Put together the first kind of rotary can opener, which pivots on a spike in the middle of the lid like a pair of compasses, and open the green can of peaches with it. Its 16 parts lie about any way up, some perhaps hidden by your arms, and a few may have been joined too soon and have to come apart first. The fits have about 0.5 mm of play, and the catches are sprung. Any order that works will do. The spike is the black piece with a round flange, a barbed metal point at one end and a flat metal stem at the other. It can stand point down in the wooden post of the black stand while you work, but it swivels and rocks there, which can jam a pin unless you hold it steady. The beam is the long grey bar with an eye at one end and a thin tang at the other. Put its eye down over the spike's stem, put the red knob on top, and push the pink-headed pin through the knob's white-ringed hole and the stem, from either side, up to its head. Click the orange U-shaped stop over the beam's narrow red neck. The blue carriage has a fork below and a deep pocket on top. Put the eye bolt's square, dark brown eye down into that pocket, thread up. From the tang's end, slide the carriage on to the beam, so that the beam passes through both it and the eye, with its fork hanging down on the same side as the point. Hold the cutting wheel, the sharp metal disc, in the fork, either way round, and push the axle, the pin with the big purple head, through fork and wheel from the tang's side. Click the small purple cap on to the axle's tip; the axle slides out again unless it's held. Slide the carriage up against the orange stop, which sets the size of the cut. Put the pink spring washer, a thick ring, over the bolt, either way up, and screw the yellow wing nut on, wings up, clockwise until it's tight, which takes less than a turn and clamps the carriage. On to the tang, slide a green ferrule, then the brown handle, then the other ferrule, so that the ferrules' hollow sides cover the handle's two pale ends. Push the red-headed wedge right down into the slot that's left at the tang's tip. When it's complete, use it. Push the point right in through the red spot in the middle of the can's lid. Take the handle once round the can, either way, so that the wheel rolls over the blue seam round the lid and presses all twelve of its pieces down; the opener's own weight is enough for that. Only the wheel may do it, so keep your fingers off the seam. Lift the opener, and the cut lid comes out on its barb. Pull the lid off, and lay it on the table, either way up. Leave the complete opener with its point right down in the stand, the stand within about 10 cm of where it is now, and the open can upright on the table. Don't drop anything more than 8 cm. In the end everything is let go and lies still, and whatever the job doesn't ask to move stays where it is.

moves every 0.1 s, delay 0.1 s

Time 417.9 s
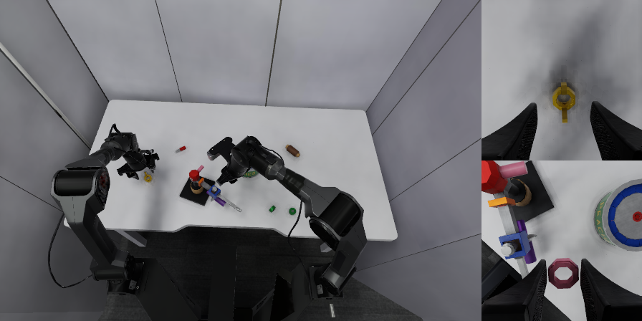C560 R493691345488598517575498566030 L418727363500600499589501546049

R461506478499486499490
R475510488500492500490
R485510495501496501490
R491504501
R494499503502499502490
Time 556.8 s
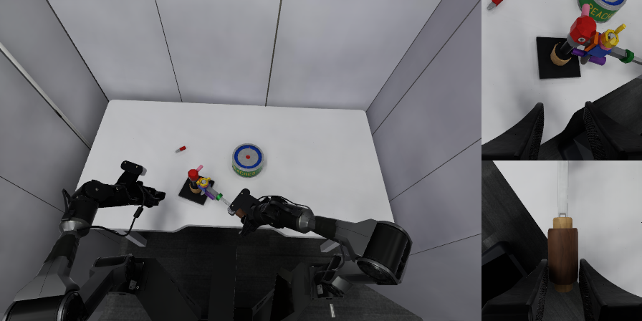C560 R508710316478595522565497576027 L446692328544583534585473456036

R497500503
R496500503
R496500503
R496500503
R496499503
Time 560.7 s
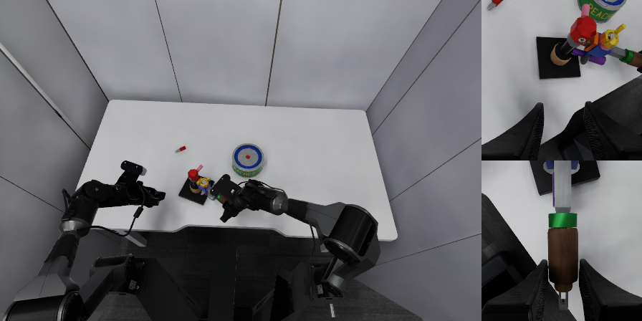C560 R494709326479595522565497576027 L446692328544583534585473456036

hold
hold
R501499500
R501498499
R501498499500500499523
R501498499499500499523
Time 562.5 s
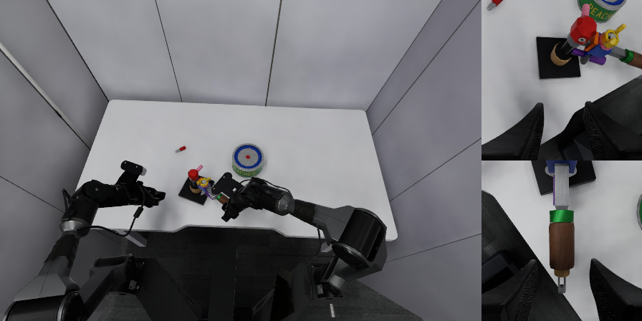C560 R496702325480595522565496576048 L446692328544583534585473456036

R550488493500489479500
R560507502499485470500
R565519510498483466500
R565528515495483464500
R565535516492483463500
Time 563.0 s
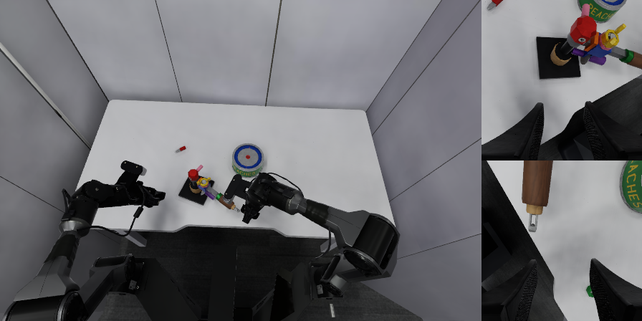C560 R515702324505598519547481586048 L446692328544583534585473456036

R566539514488483464500
R567540511486484464500
R563539506484486467500
R558537501483488470500
R547530497485492476500
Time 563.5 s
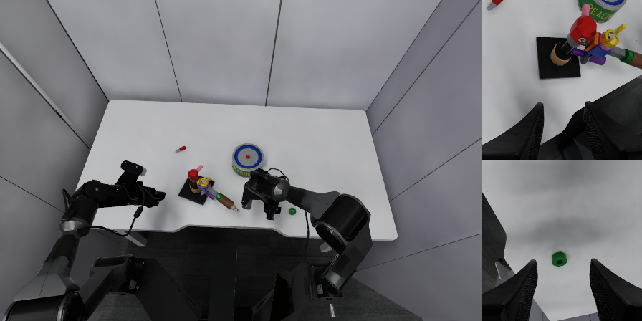C560 R536717329541591510520480596048 L446692328544583534585473456036

R539525494487494481500
R526514494492497488500
R517506495495499492500
R511501495497500495500
R509500495498500496500
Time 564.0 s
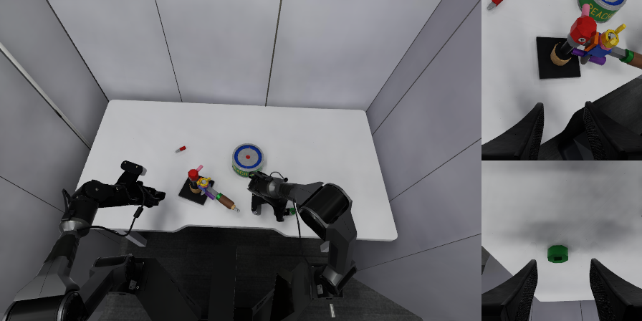C560 R548726329558582502509491599048 L446692328544583534585473456036

R509500496498500496500
R508500495498500496500
R508500495498500496500
R508500495498500496500
R508500495498500496500
R508500496498500496500
R508500496498500496500
R506500497
R504500498
R504500498
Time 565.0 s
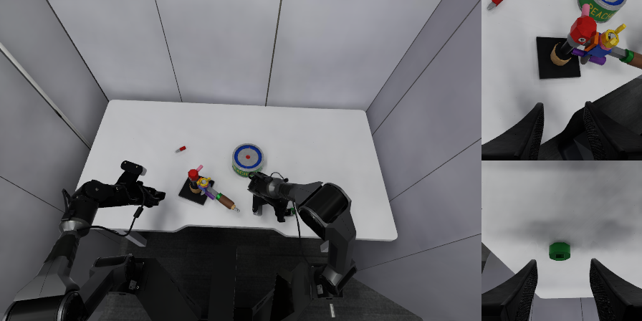C560 R549726328560580501509492599048 L446692328544583534585473456036

R504500498
R503500498
R503500498
R503500498
R503500498
R503500498
R503500498
R502500499
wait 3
R504505499
R508509498500499500500
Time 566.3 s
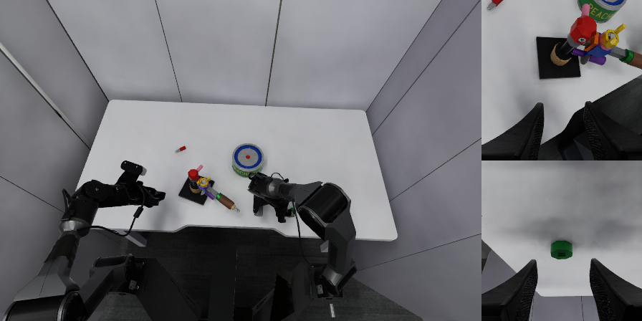C560 R550726327561579500509493599048 L446692328544583534585473456036

R507508498
R504509501
R503510502502500503500
R503510502502500503500
R501508502
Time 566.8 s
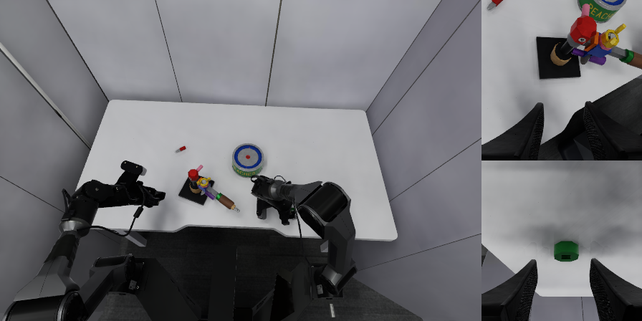C560 R553729326562579500507494600048 L446692328544583534585473456036

R501507502
R501508502
R503509502
R501508502
R500506503
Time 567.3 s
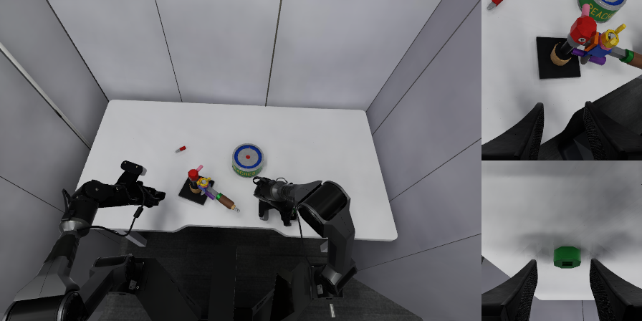C560 R555731326561579501507494600048 L446692328544583534585473456036

R498504503
R498503502
R498502502
R498502502
R498502502
R497502502
R497502502
R498502501
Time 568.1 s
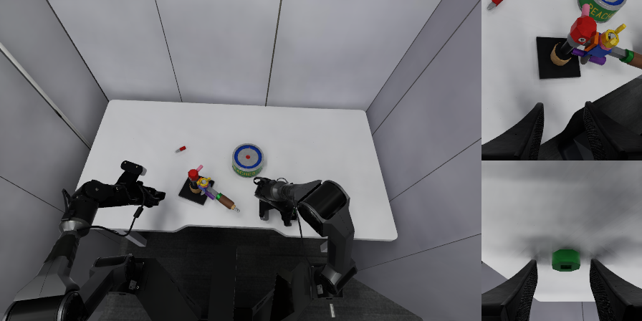C560 R556732326561579501507493600048 L446692328544583534585473456036

R498502501
R498502501
R498501501
R498501501
R499501501
R498501501
R498501501
R498501501
R498501501
R498501501
R499501501
R499501501500500500460
R500501501500500500460
R499500500500500500465
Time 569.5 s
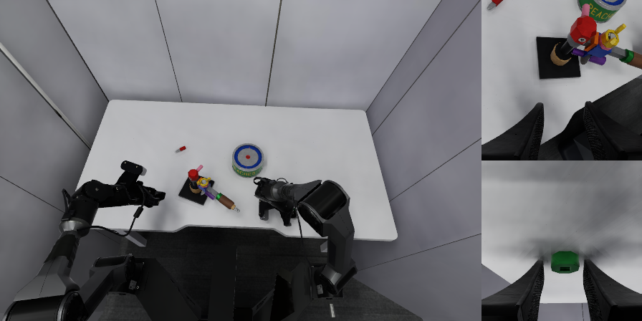C560 R555732326561579501507493599030 L446692328544583534585473456036

R499500501500500500476
R499501501500500500476
R499501501500500500476
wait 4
R499491501
R499482500
R497480503502500504490
R494481505503500507490
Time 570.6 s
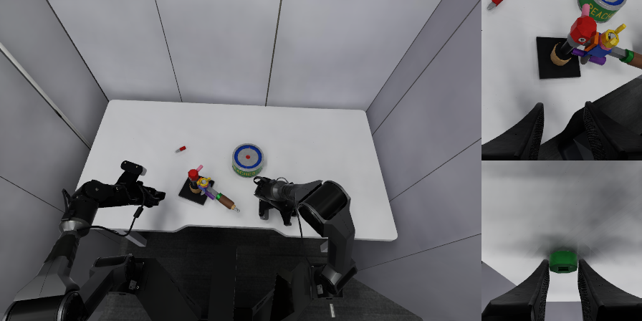C560 R555731327561580502507492599025 L446692328544583534585473456036

R484487507508499516490
R474491508511499523490
R462495503514499530490
R456498498514500533490
R450498491513501535490
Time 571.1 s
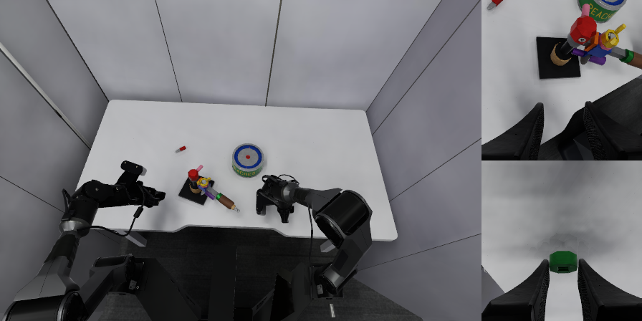C560 R547727330539591514509481598025 L446692328544583534585473456036

R446497487513502536490
R445495483511504536490
R445493481510505537490
R448489479508507537490
R450486478508508538490
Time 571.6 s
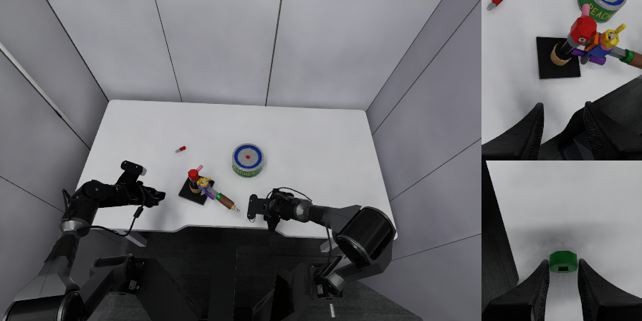C560 R527726324496596528524474594025 L446692328544583534585473456036

R455482478506510538490
R460479479505511538490
R467476483504512537490
R472474486503513537490
R479472493503513536490
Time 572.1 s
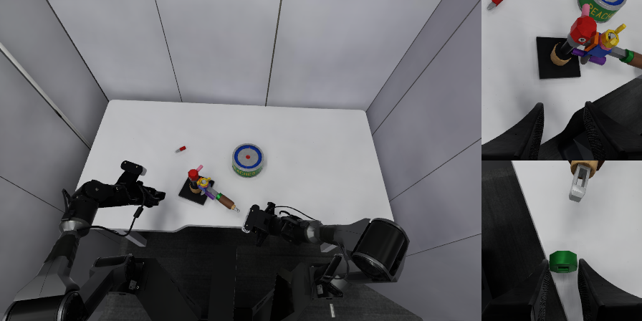C560 R513721316461584537544482588025 L446692328544583534585473456036

R484470498504514535490
R489473505504512530490
R494478510504511524490
R494485511503507515490
R492489511503504509490
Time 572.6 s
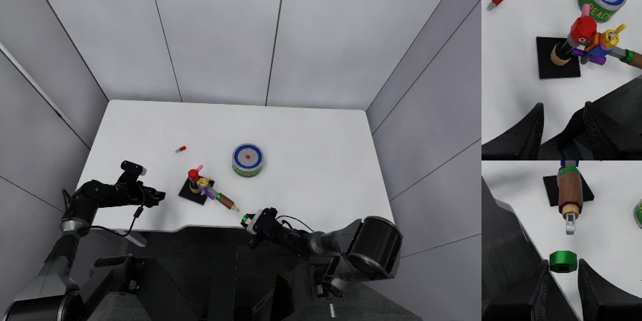C560 R507712315437559549562502578025 L446692328544583534585473456036

R495493509502503504490
R496493507501502503490
R497492506502502503490
R497493505502502503490
R498493504502501503490
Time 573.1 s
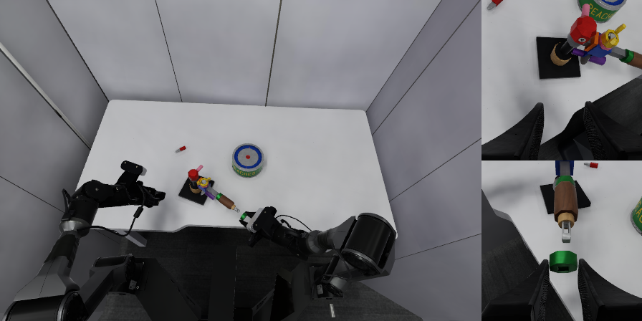C560 R506711316436557551564503577025 L446692328544583534585473456036

R498493504502501503490
R497493504502501503490
R497493503
R497493503
R497493503
R497493503
R498493503
R498493503
R497493503
R497493503
R498493503
R497493503
R497493503
R498493503
R497493503
R497493503
R497493503
R497493503
R497493503
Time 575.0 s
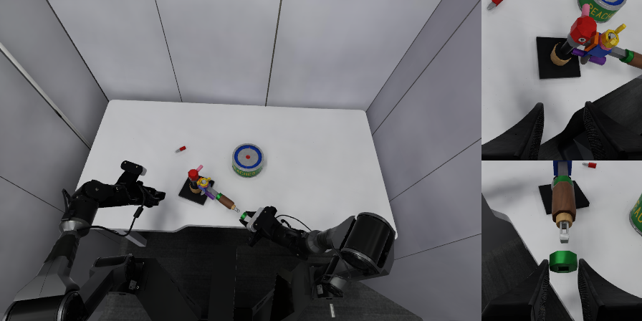C560 R506711317436557552565503576025 L446692328544583534585473456036

R498494503
R498494502
R498495502
R498495502
R498495502
R498495502
R497495503
R496495504
R495494505
R494495506
R495496504
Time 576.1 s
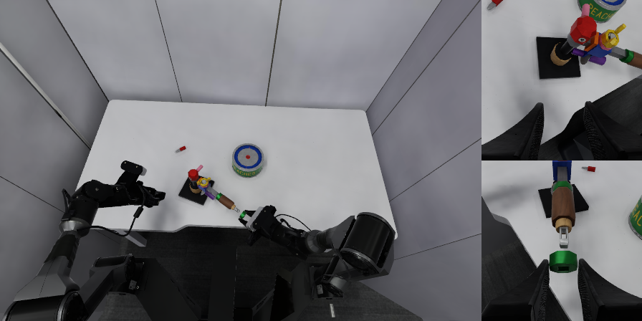C560 R505710317436556552565504576025 L446692328544583534585473456036

R497497503
R498497502
R499497502
R499497502
R499497502
R499498502
R499498502
R499498502
R499498502
R499498502
R500498502
R500498501
R500498501
R499498501
R499498501
R499498501
R499498501
R499498501
R499498501
R499498501
R500498501
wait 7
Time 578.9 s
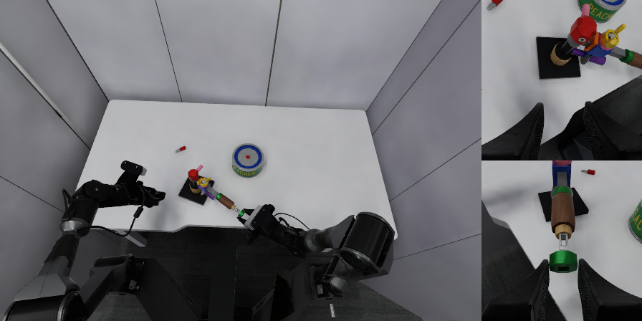C560 R504710318435555553565504576025 L446692328544583534585473456036

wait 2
R498500501
R497500502
R496500503
R496500503
R496501503
R496502502
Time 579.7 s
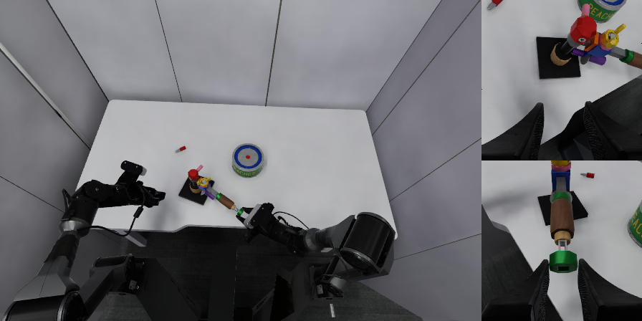C560 R503709319435554553565504576025 L446692328544583534585473456036

R496502502
R495502503
R496502502
R498502501
R499502501
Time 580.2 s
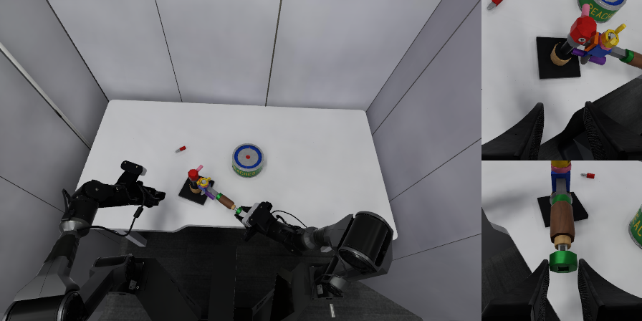C560 R502709320435554553565504576025 L446692328544583534585473456036

R499502500
R499502500
R499502500
R499502500
R499502500
R499502500
R499502500
R499502500
R499502500
R499502500
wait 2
R497500501
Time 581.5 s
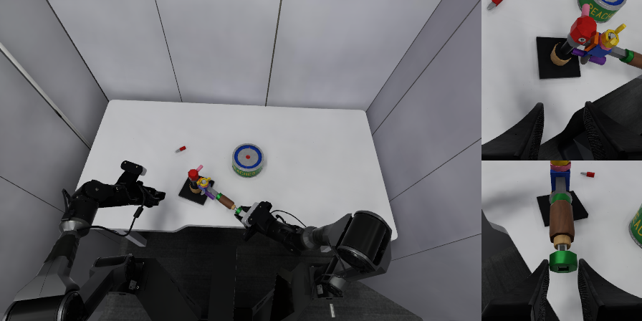C560 R502709321435555553565504576025 L446692328544583534585473456036

R495499503
R496499503
R495499503
R494499503
R493499504
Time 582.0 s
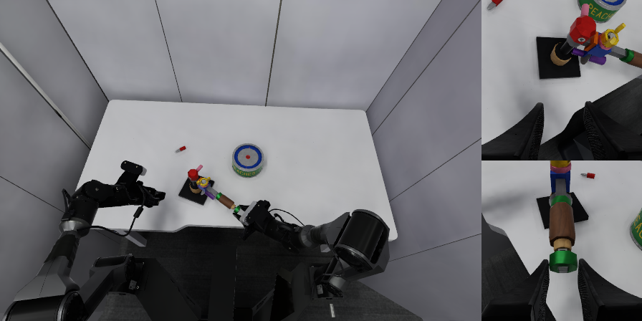C560 R500709322435555553565504576025 L446692328544583534585473456036

R493499504
R493499504
R493499505
R495499503
R498500501
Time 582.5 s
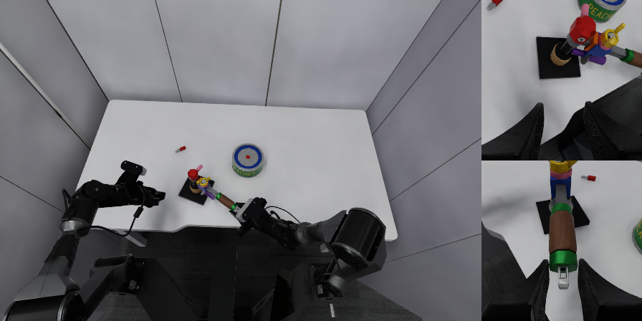C560 R497709324435555553565504576025 L446692328544583534585473456036

R500500500
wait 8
R500500500 L498494510499502502495
R501499499 L495489519499505504495
R501499499500500500523 L493486531500508506492
R501499499500500500523 L492488536499511508495
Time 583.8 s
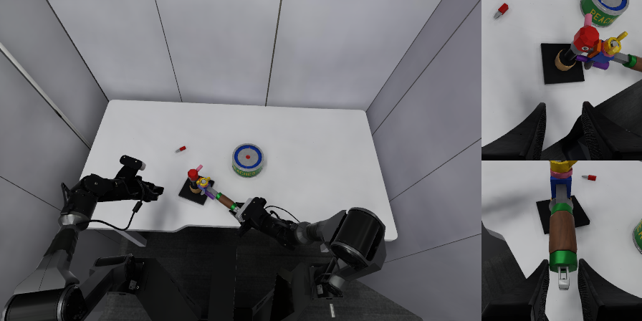C560 R497709324435555553565504576026 L444689333543584535585476454030

R501499500500500500519 L493490539498513509500
L493497540498513510500
L494501540499513510500
L495505540499513510500
L497504530499511508500
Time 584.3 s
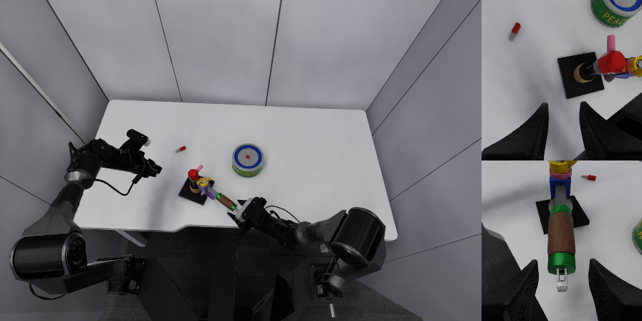C560 R497709324435555553565504576046 L441689349537589526580483443027

R504497496 L498508529499510508500
R508494493 L498513531498511508500
R512493491 L498516536498512509500
R512497491 L499513528499510507500
R512498490 L500515527499510507500
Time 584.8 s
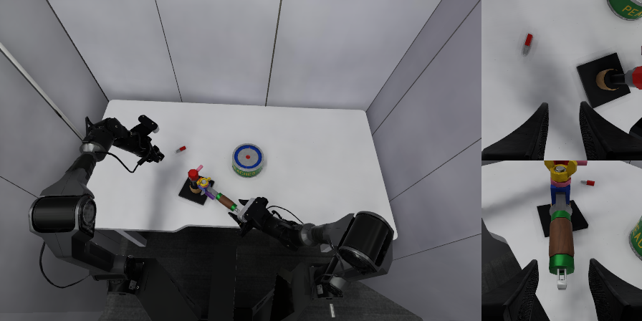C560 R499706323434553554565504576046 L439695363531593519574490434027

R513498490 L501519528499510507500
R514497489 L502523532499511508500
R512499491 L502519525499509507500
R509502494 L503521524500509506500
R506504495 L503524525500509506500
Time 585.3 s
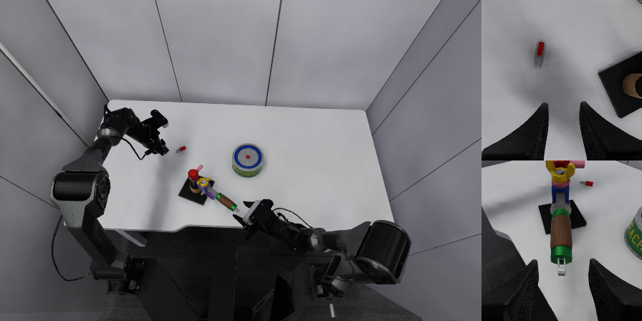C560 R502703320434553554565504576046 L439704374524596514567494426027

R505504496 L504528528500510507500
R504503497 L503522522499509506500
R504504497 L504521519500508506500
R504504497 L504519517500507505500
R504504497 L504519516501507505500
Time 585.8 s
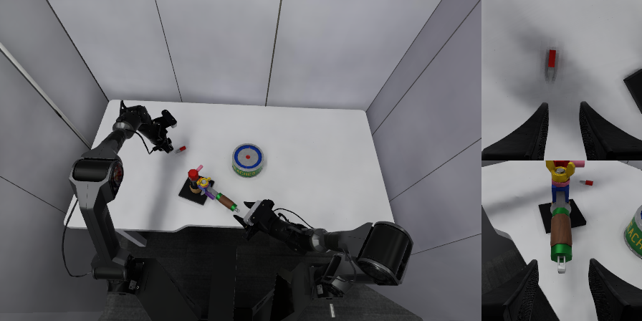C560 R503703320434553553565504576046 L439716383519598510560496420027

R504504497 L503517513500507504500
R504504497 L503512511501506504500
R503504497 L503509510501505503500
R503504497 L503506508501504503500
R503504497 L503505507501503502500
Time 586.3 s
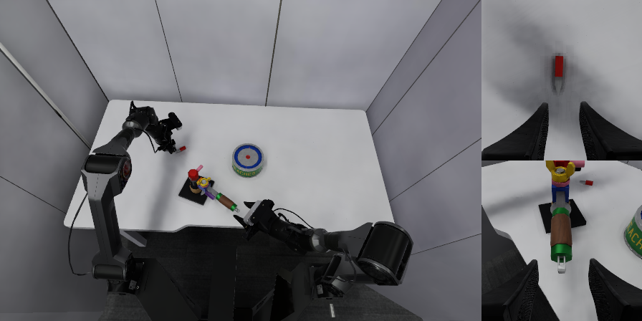C560 R503703320434553553565504576046 L440724387516599507555497416027

R504504497 L503504506501503502500
R504504497 L503504506502503502500
R504504497 L503504506502504502500
R503504497 L503503507502504502500
R503504497 L502500506502503502500
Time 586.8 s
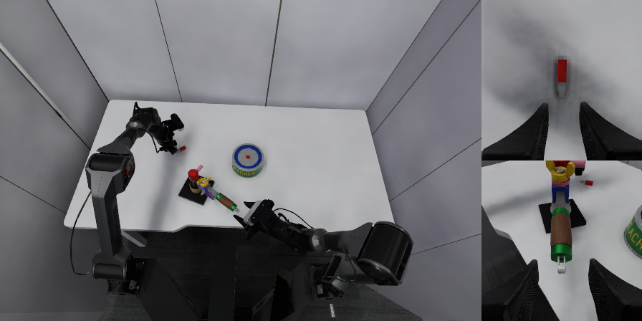C560 R503703320434553553565504576046 L440727388514599506553498415027

R504504497 L502498504502502501500
R503504497 L502497503
R503504497 L502496503
R503504496 L502496503
R504504497 L502496503
R504504497 L502496503
R504504497 L502496503
R504504497 L502496503
R504504497 L502497503
R504504497 L501497503
R504504497 L500498502
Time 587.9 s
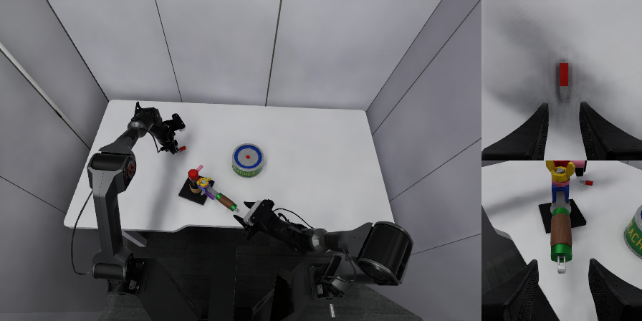C560 R503703320434553553565504576046 L441728389514599507552499415027

R503504497 L500498501
R503504496
R503504497
R504504497
R504503497
R504504497
R504504497
R504504497
R504504497
R503504497
R503504496
R503504497
R504504497
R504504497 L503505501498501503505
R504504497 L505510502496502506505
R504504497 L505511500496501505500
R504504497 L503517496495500503500
